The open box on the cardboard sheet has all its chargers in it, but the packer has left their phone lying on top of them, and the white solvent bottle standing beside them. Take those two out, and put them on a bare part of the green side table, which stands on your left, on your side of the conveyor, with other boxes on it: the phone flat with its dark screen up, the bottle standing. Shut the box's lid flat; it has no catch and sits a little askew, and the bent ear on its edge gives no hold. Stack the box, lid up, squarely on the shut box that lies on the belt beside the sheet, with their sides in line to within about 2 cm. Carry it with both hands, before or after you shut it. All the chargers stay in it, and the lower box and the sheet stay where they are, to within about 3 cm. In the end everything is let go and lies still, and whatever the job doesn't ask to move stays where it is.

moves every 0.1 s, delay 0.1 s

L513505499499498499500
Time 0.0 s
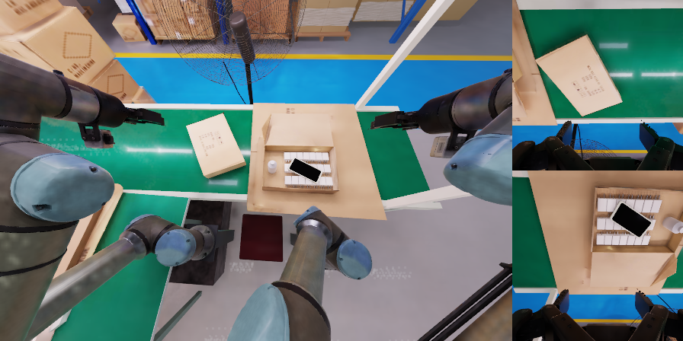C568 R589591320501587549400499504087 L408591331501587549400498506088

L525510498498495499500
L542517497496492498500
L549520497495490498500
L561524496495488497500
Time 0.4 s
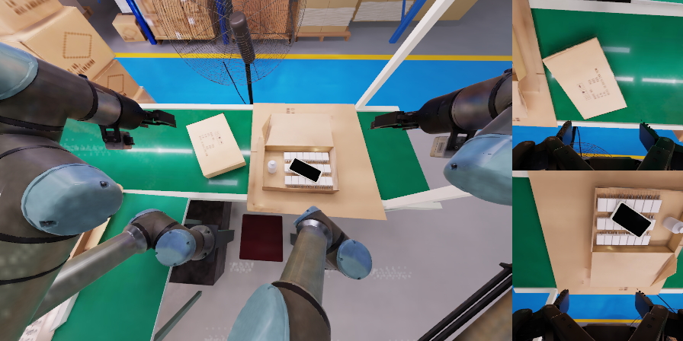C568 R589591320501587549400499504087 L419595330499589546400500499088

L566526496494487497500
L569528496494486496500
L569528496493486496500
L569527496494486496500
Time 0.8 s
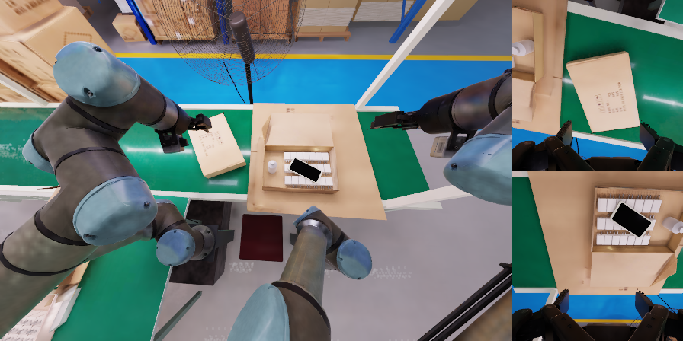C568 R589591320501587549400499504087 L443605328496592539402504482088

L570527495493486497500
L570527495494485497500
L570526495494485497500
L570526496494485496500
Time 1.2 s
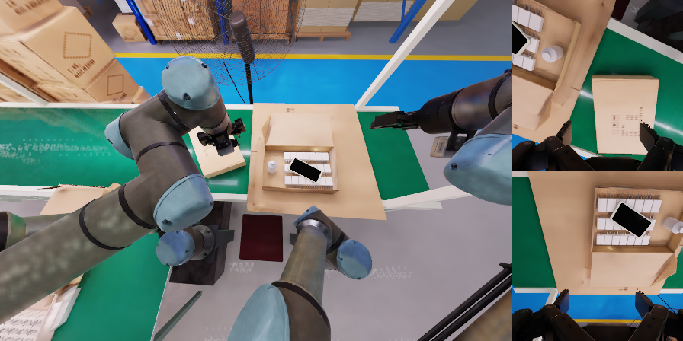C568 R589591320501587549400499504087 L468615327494595530407505463088

L570526496493486496500
L570527495493486496500
L570527495493486496500
L570527495494485496500
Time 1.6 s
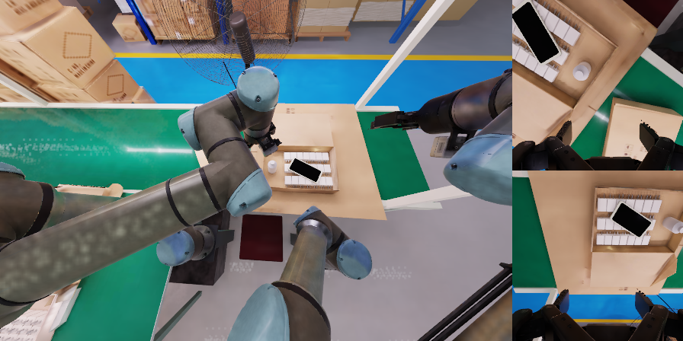C568 R589591320501587549400499504087 L491624325493597522415506448088

L571527496494485496500
L571528495494486496500
L570528495493486496500
L569530495493486497500
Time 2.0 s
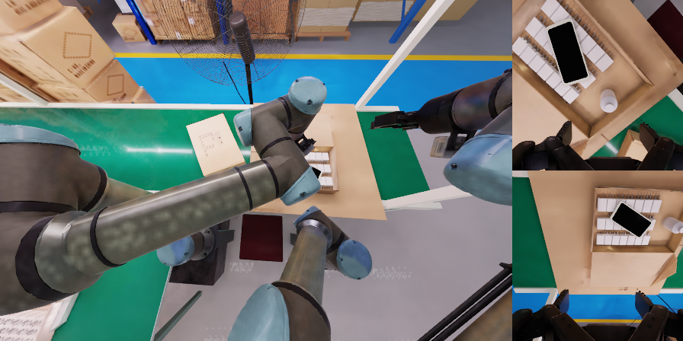C568 R589591320501587549400499504087 L520635323496599512428505431088

L568531496494486497500
L563535496495488497500
L557538496495489497500
L542539497496492498500
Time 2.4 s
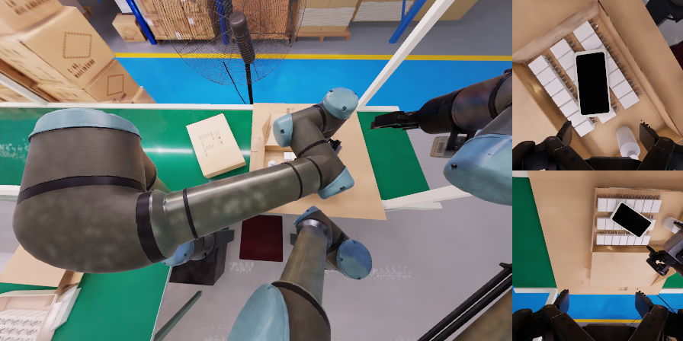C568 R589591320501587549400499504087 L544647322498600503441502420088

L531538497497494499500
L516531498
L508525499
L502513499
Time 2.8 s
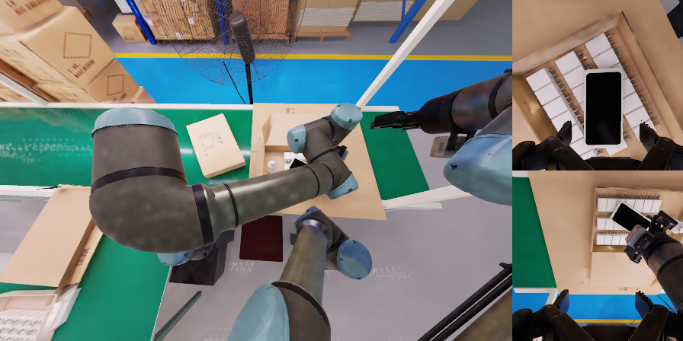C568 R589591320501587549400499504087 L555660321500600500446500416088

L500507499
hold
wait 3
L500508499
L500514499
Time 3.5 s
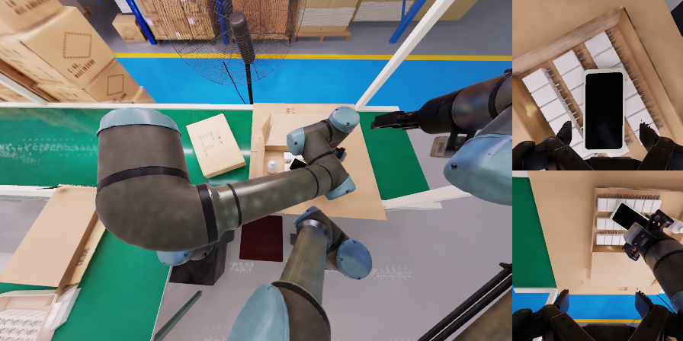C568 R589591320501587549400499504087 L555663321500600500446500416088

L500523499
L500527498
L500529498
L500528499
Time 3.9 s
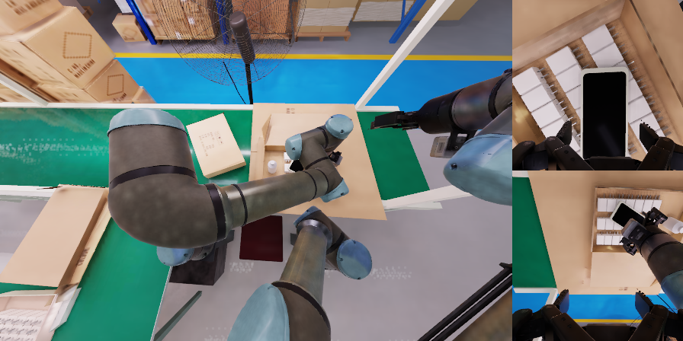C568 R589591320501587549400499504087 L555671320500600500446500416088

L500524500
L500522500
L500516499
L500513500
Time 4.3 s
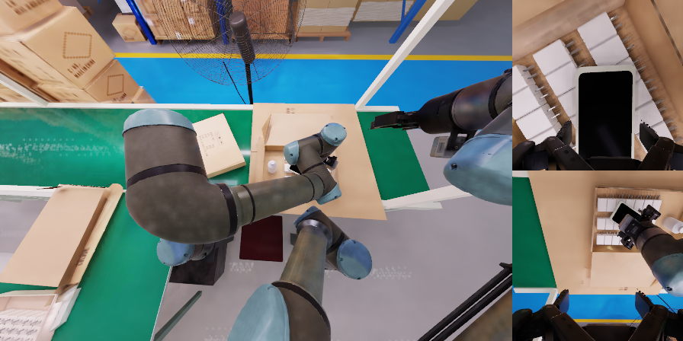C568 R589591320501587549400499504087 L555679320500600500446500416088

L500507500500500500474
L500504500500500500474
L500501500500500500475
L499501500500500500482
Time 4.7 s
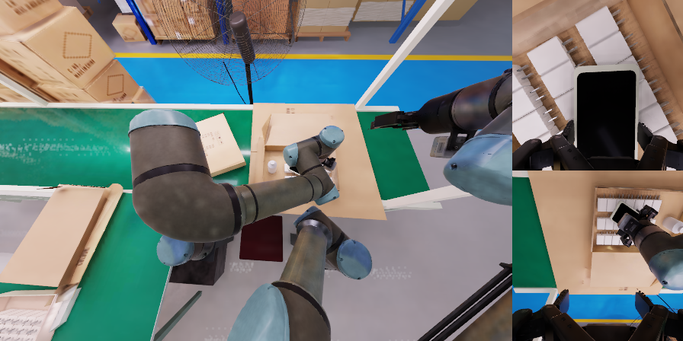C568 R589591320501587549400499504087 L555682320500600500446500416080

L499500500500500500482
L499500500500500500482
L499500500
L499500500
L499493499
L499486500
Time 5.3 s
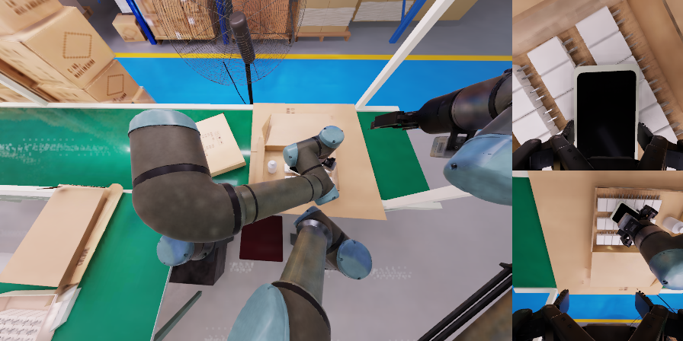C568 R589591320501587549400499504087 L555682320500600500446500416080

L500473500
L502464501
L499452500
L497446500
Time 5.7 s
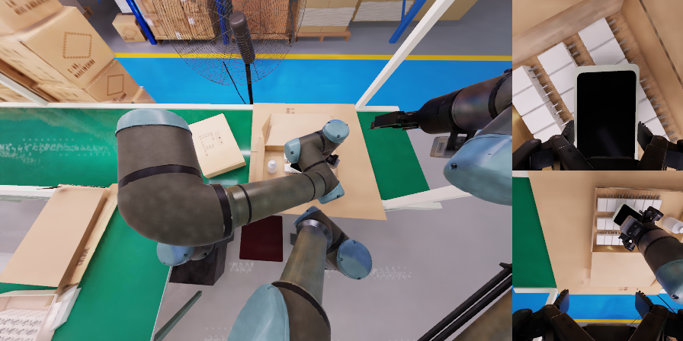C568 R589591320501587549400499504087 L554673320499600500446499416080

L476448501
L457455502500499499490
L435473503
L428487502500498500490
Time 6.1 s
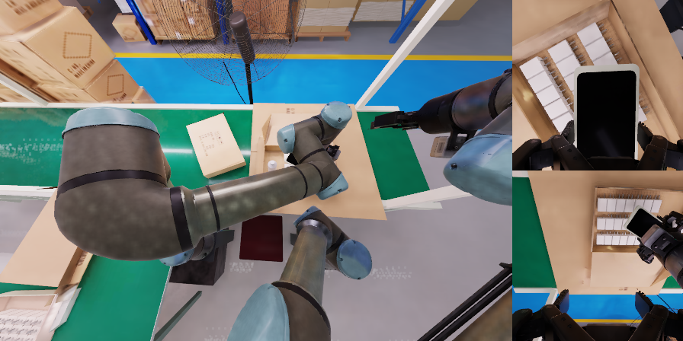C568 R589591320501587549400499504087 L547657320500600500447500415080

L423497502
L424497502
L424498502500499500490
L424499501500498500490
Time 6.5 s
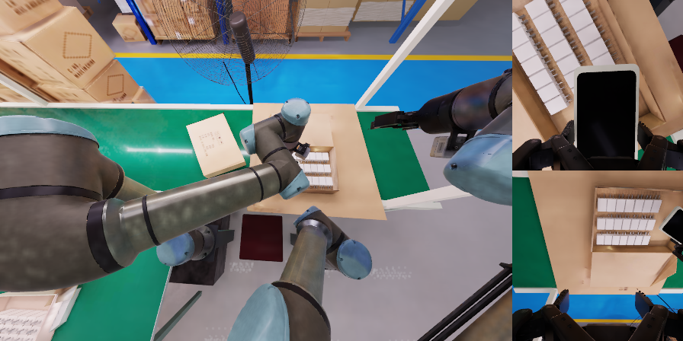C568 R589591320501587549400499504087 L516654321499600500448499414080

L424499499
L424499497500498500490
L424499494
L424499492500498500490
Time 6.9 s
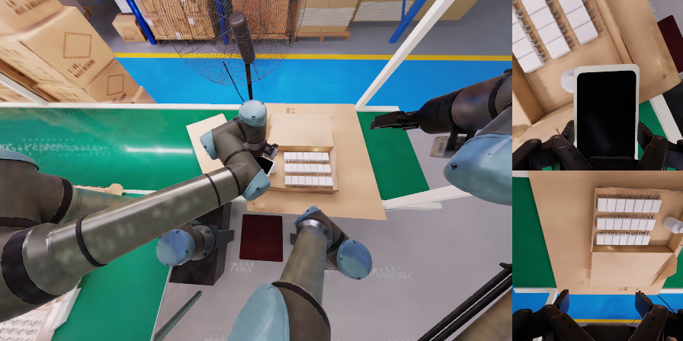C568 R589591320501587549400499504087 L491654321499600499450499413080

L425499489
L425499487501498500490
L426500483
L426501481500498501490
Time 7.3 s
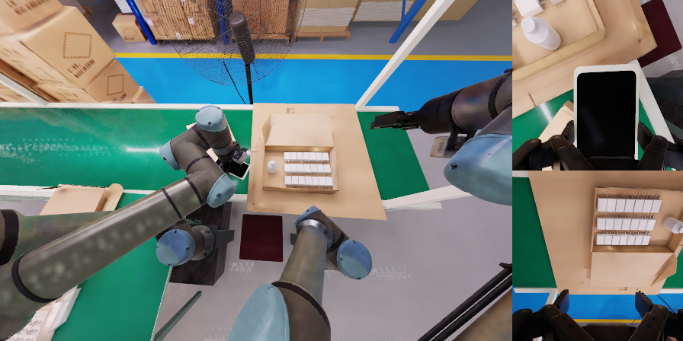C568 R589591320501587549400499504087 L460654316499600500452499412080

L427501478
L427501476500498501490
L429501472
L430501469
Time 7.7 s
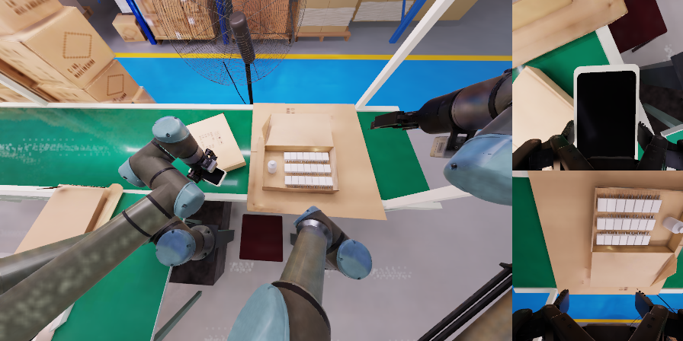C568 R589591320501587549400499504087 L432655308498600499454498411080

L432502465500499500490
L433502463
L436502459500498500490
L437502457
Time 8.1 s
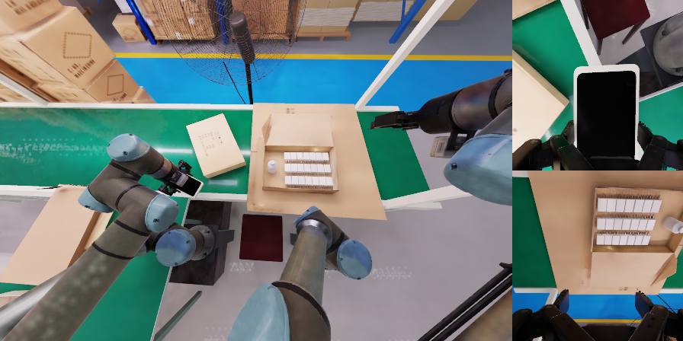C568 R589591320501587549400499504087 L410656297498600499455498410080

L439503454500498501490
L439503453
L440502452500498501490
L440502452
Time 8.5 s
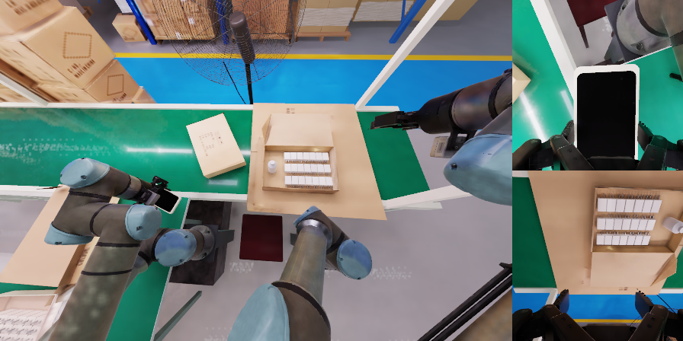C568 R589591320501587549400499504087 L384657278497600499458498409080

L441503452500498500490
L440504452
L444509456500498500490
L448514459
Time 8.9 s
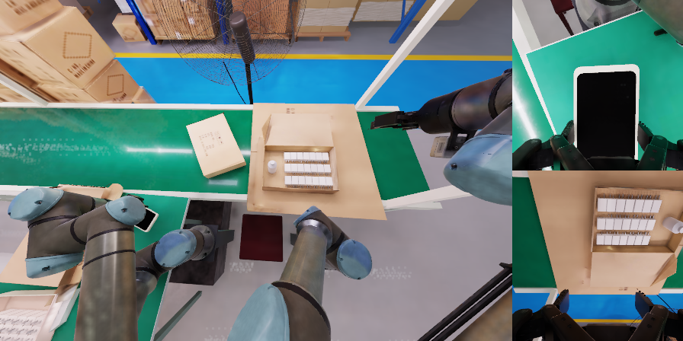C568 R589591320501587549400499504087 L362658261497600499460498409080

L462525469
L472532477
L486534489
L493531495
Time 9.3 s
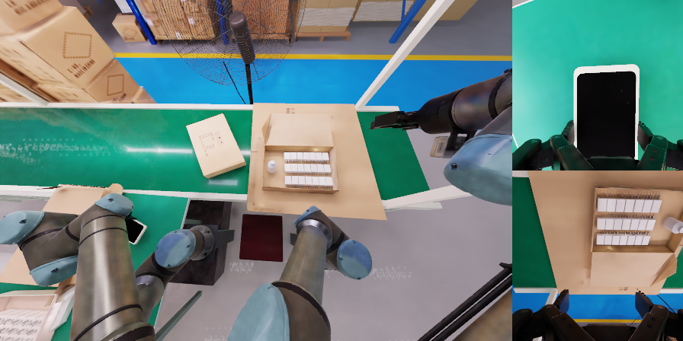C568 R589591320501587549400499504087 L348668250497600499460498408080

L499523499
L500516500
L500507500
L500503500
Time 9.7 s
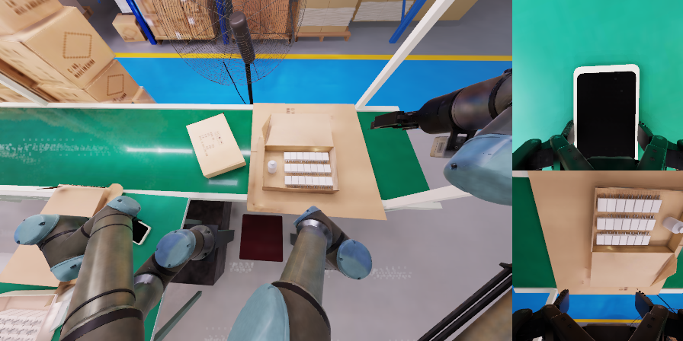C568 R589591320501587549400499504087 L347676249497600499460498408080

hold
hold
L500500500500499500514
L500500500500499500508
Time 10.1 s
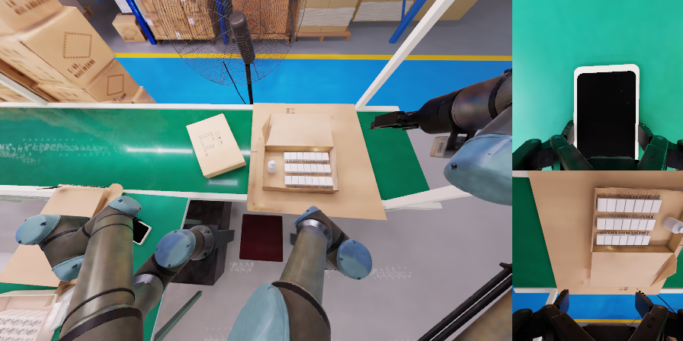C568 R589591320501587549400499504087 L347676249497600499460498408080

L500494500500499500508
L500488500
L500475501
L500466501
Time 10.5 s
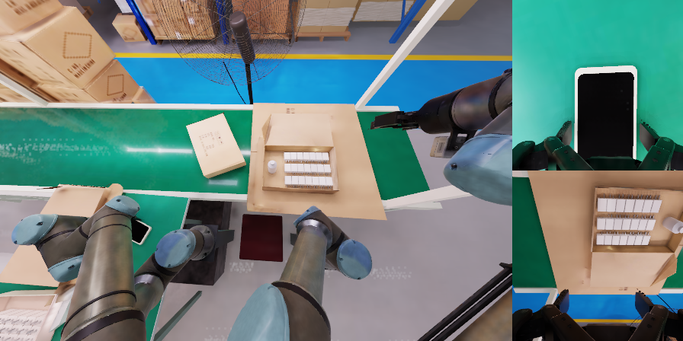C568 R589591320501587549400499504087 L348673249497600499461498408088

L506455509
L513451516
L528459534501498501500
L539471545500496500500
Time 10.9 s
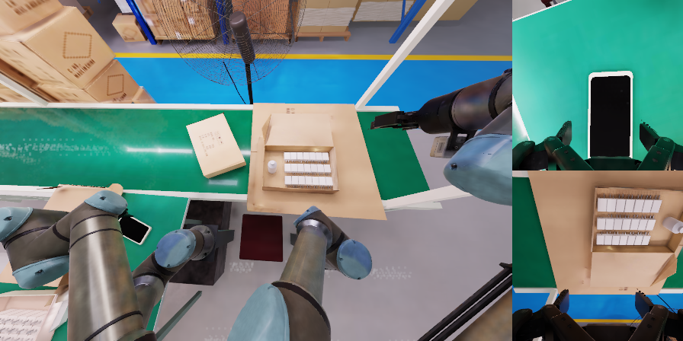C568 R589591320501587549400499504087 L350660252497600499461498408088

L547485555500496500500
L548490555500496500500
L551495554501496500495
L552496552500496499495
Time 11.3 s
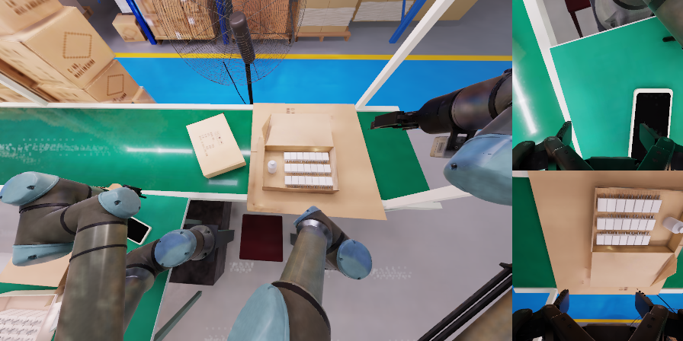C568 R589591320501587549400499504087 L368652273497600499466498406088

L554495551500496499494
L555494550500496500500
L558495547500496500500
L559495546500496500500
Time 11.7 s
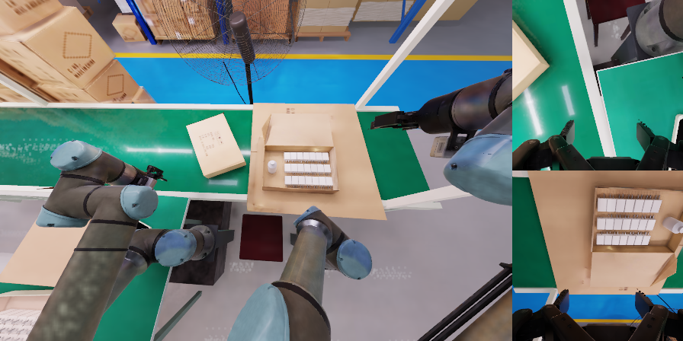C568 R589591320501587549400499504087 L388650291498600499471498404082

L561495543500496499500
L563495541500496499500
L566495537500496499500
L567495534500495500500
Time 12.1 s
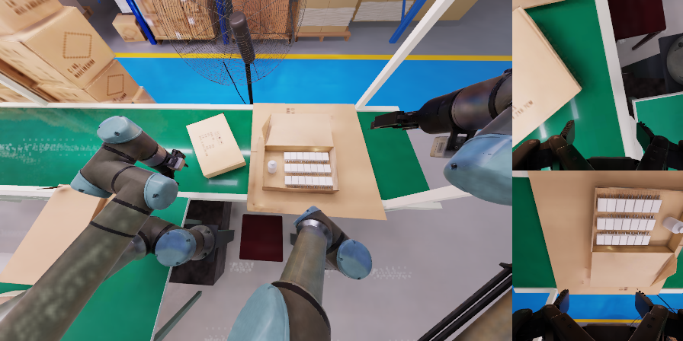C568 R589591320501587549400499504087 L411649307499600498475498403081

L569495530500495500494
L569495527500496499494
L571495522500496499494
L572495518500496499500
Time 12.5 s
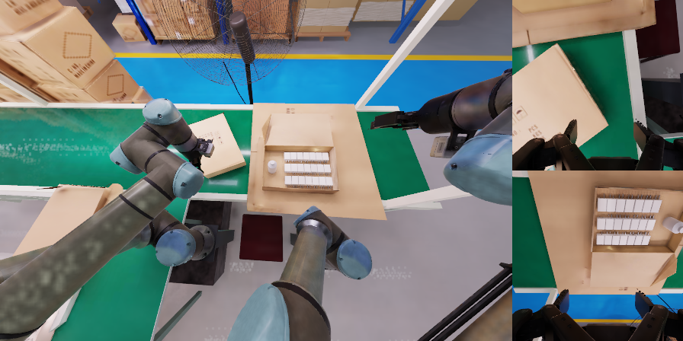C568 R589591320501587549400499504087 L437648318499600498481498402076

L574495513500496500500
L574495510500496499500
L575495507500496499500
L575495507500496499500
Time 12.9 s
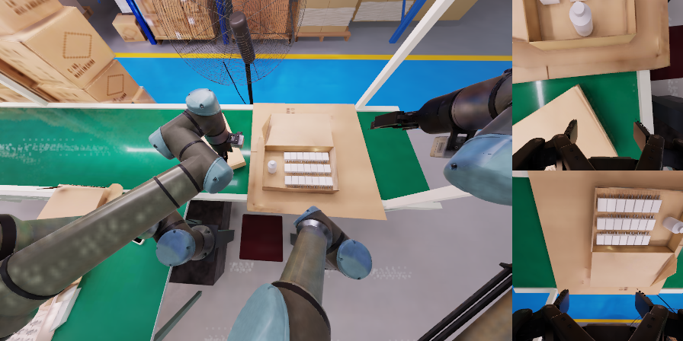C568 R589591320501587549400499504087 L464646322500600498486498401075

L575496506500496500495
L575498506500496500495
L571503505500496499494
L568507506501496499500
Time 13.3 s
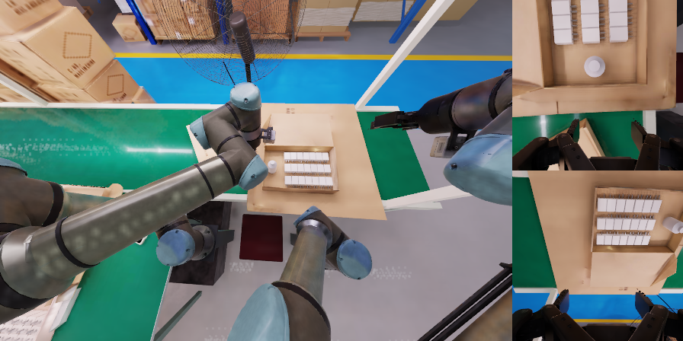C568 R589591320501587549400499504087 L491645324501600498490498400070

L553516504500497499500
L541522504
L521525502
L511522501
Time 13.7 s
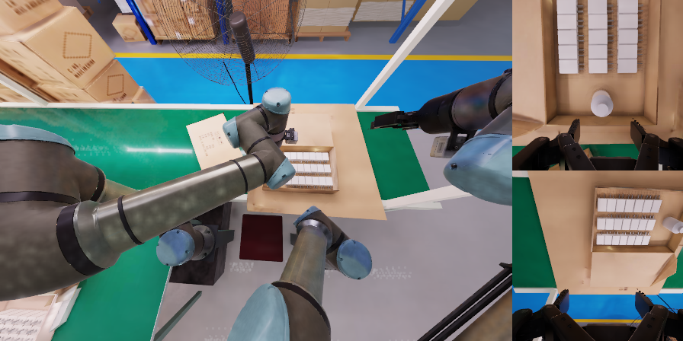C568 R589591320501587549400499504087 L510652326502600498493498400069

L502513500
L501505500
hold
hold
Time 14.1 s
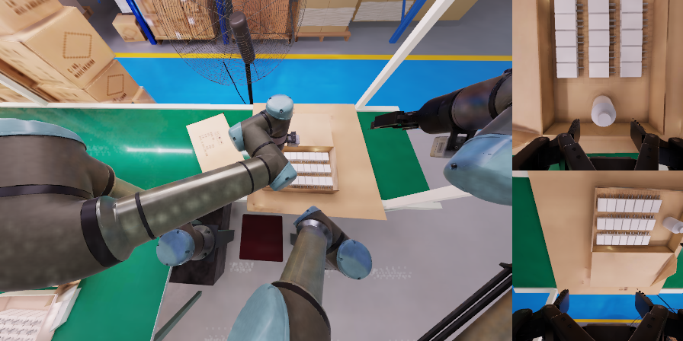C568 R589591320501587549400499504087 L511656326502600498493498400069

L501508499
L502516499
L502529498
L501535499
L500537499
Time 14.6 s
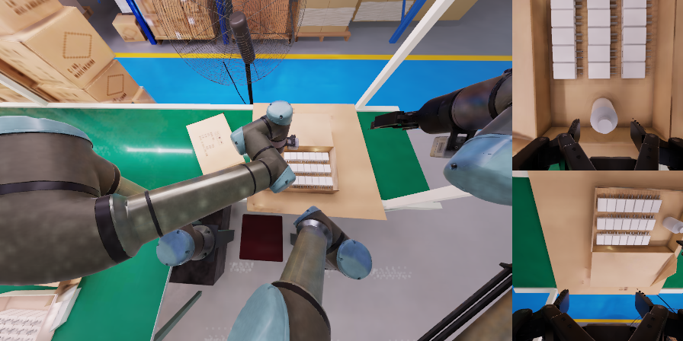C568 R589591320501587549400499504087 L512663325502600498494498400069

L500533499
L500525499
L500519499
L500510500500499500462
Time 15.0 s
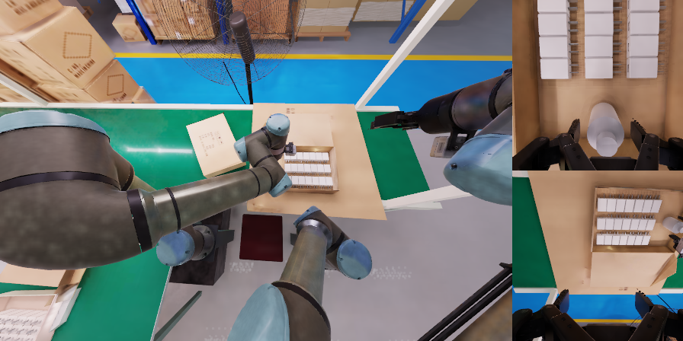C568 R589591320501587549400499504087 L512674325502600498494498400069

L500505500500499500462
L500500500500499500464
L500500500500500500480
L500500500500500500484
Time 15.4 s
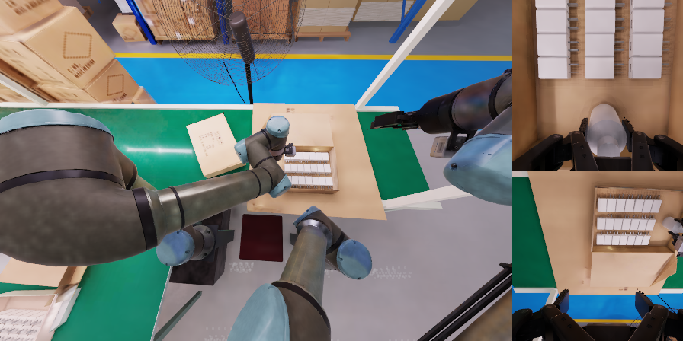C568 R589591320501587549400499504087 L512676325502600498494498400047

L500500500500500500484
L500493500500500500484
L500486500
L500474500
L500467500
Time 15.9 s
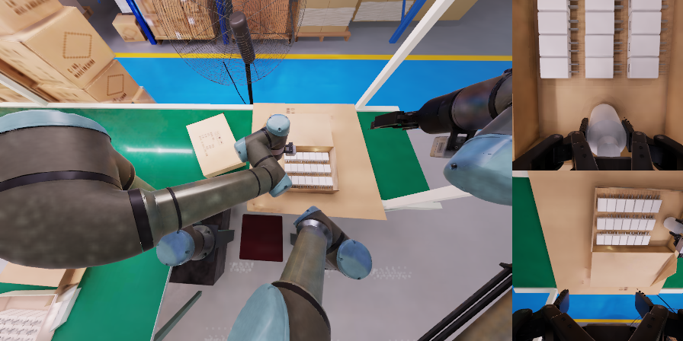C568 R589591320501587549400499504087 L512673325502600498495498400047

L500455500
L500449500
L483447499501501500490
L466451498501502500490
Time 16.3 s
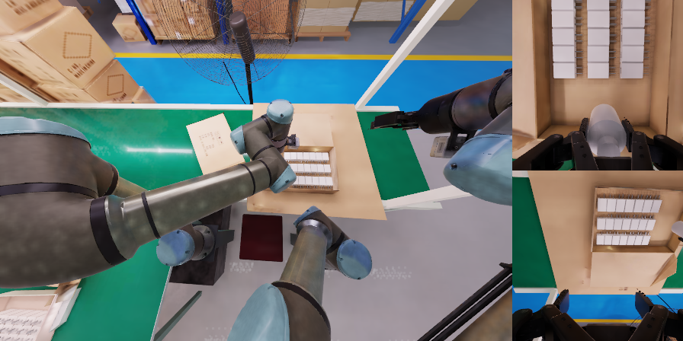C568 R589591320501587549400499504087 L511657325502600498494498400047

L443467497501504500490
L432483496500504500490
L424496494500505501490
L425498493500504501490
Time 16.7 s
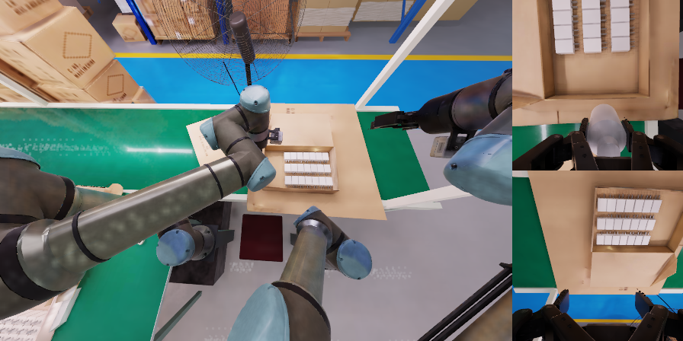C568 R589591320501587549400499504087 L491646324501600498490498401047

L425500491500505500490
L425500491500504500490
L426500489500505500490
L426499488501504501490
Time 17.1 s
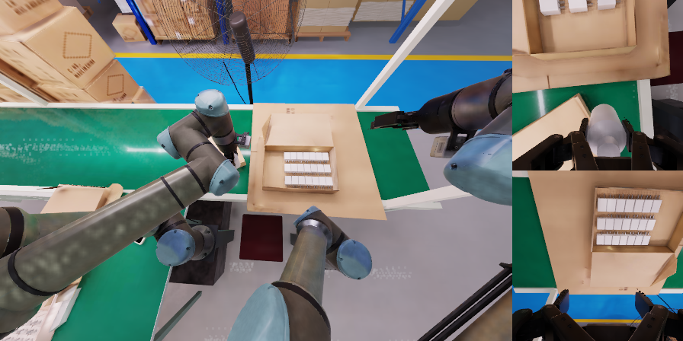C568 R589591320501587549400499504087 L463646321501600498484498401047

L426499486501505500490
L426500484500504500490
L427501481500505500490
L428500479500504501490
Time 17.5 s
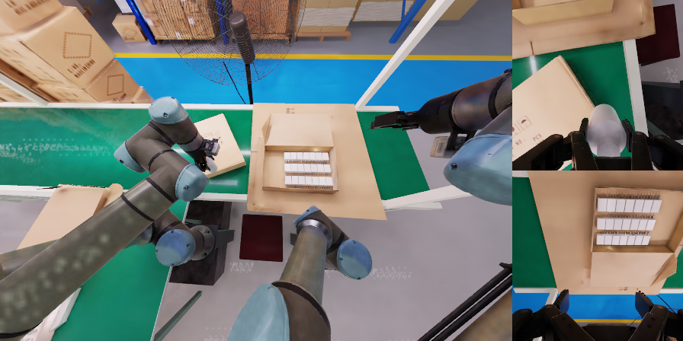C568 R589591320501587549400499504087 L439646316500600498479498402047

L429500476501505501490
L429500474500505501490
L431501469500505500490
L433501466500504500490
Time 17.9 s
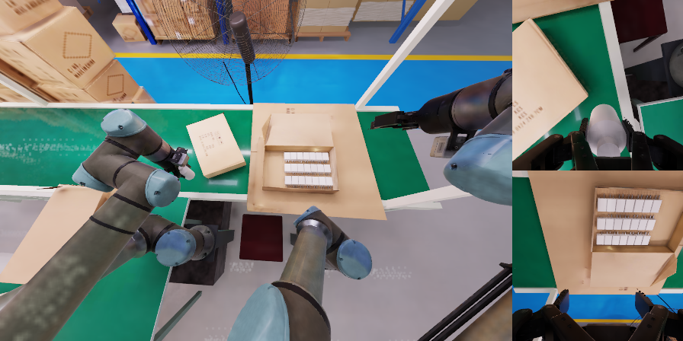C568 R589591320501587549400499504087 L410646307499600499472498404047

L436501461500504500490
L438500458500504501490
L439501455500505501490
L440501455500505501490
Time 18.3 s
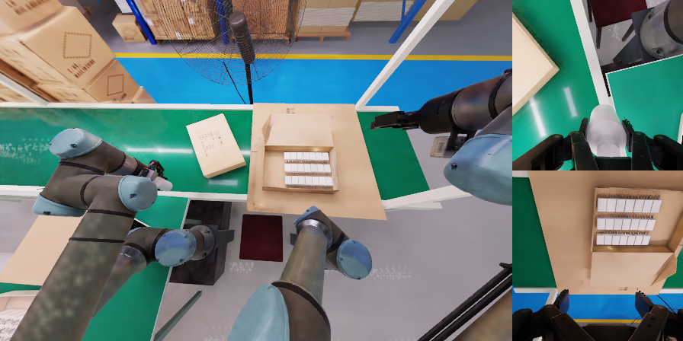C568 R589591320501587549400499504087 L386647292499600499467498406047

L445506457500504500490
L449510461500503500490
L461522470500503500490
L470530478
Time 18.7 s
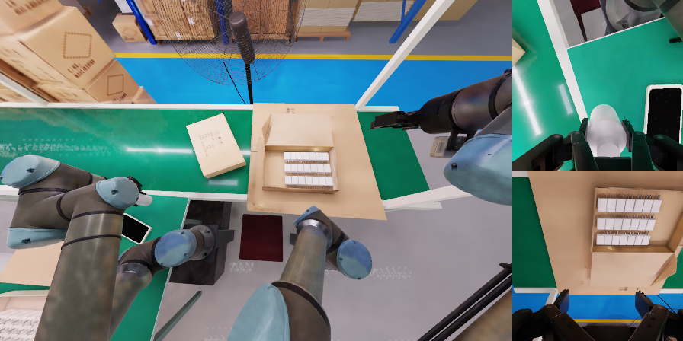C568 R589591320501587549400499504087 L366649277498600499462498407047

L485533489
L493530494
L500522499
L500516499
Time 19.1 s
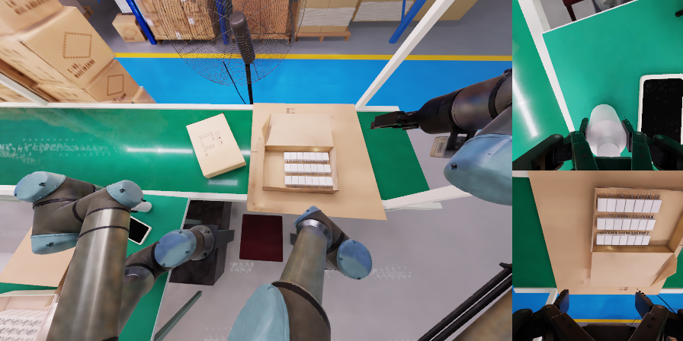C568 R589591320501587549400499504087 L360660273498600499461498408047

L500507500
L500503500
hold
hold
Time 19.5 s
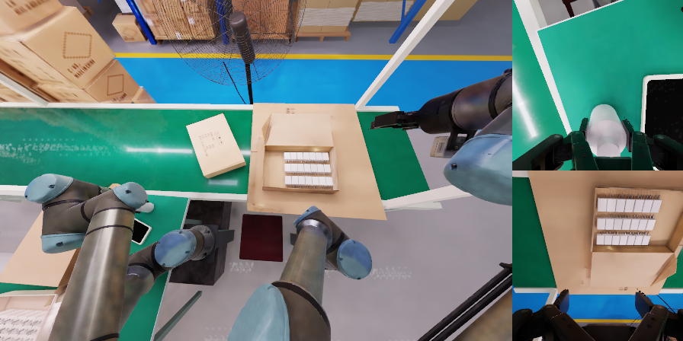C568 R589591320501587549400499504087 L360663273498600499461498408047

L499500500500500500528
L499500500500500500528
L500500500501500500528
L500500500501501500517
